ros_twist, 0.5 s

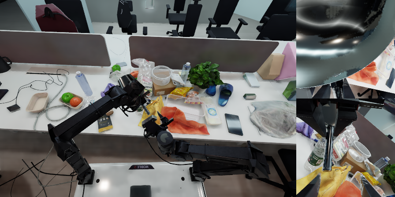R 233 -64 246, 97 24 -10, 25 -79 56, 55. L 314 4 254, 49 -30 -81, 34 -80 50, 17. Camera -128 -14 840, 63 -3 -78, -3 -100 2

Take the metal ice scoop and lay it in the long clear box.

right_twist: {linear: {x: 0.000, y: 0.020, z: 0.004}, angular: {x: -0.06, y: 0.00, z: 0.02}}
right_gripper: {position: 0.055}
left_twist: {linear: {x: 0.004, y: -0.020, z: 0.009}, angular: {x: -0.01, y: -0.01, z: 0.01}}
left_gripper: {position: 0.000}
